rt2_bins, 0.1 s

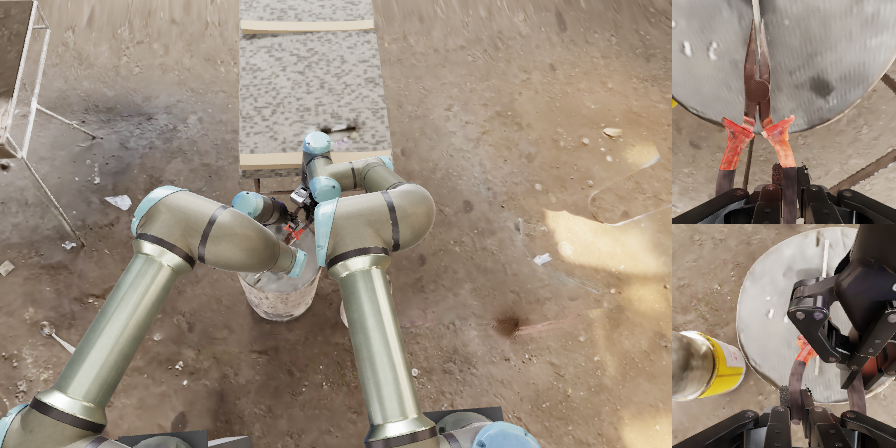R 677 -20 483, -28 10 -96, 63 77 -11, 11. L 692 41 463, 27 -35 -90, 75 66 -3, 14. Camera 83 -8 1866, 38 -6 -92, -7 -100 4

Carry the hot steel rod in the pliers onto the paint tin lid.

0 129 129 128 127 130 129 254 127 128 128 129 127 126 255
